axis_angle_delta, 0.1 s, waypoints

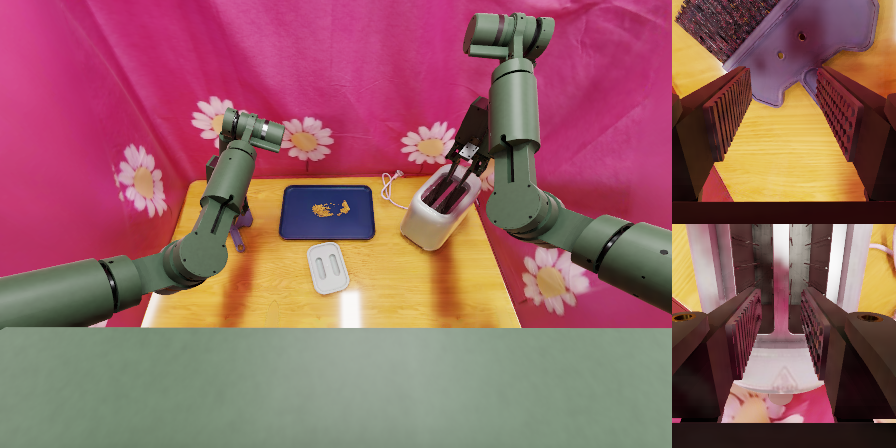R 552 -317 191, 0 0 -100, 68 73 0, 27. L 509 335 69, -5 33 -94, -21 -92 -32, 43. Camera 63 7 745, 53 0 -85, 0 -100 0

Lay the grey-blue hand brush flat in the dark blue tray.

right position: 0.0 0.0 0.0; rotation: -0.93 -0.36 -0.05 0.9; gripper: 2.8
left position: -0.9 1.3 -0.7; rotation: -0.12 -0.48 0.87 12.6; gripper: 4.4
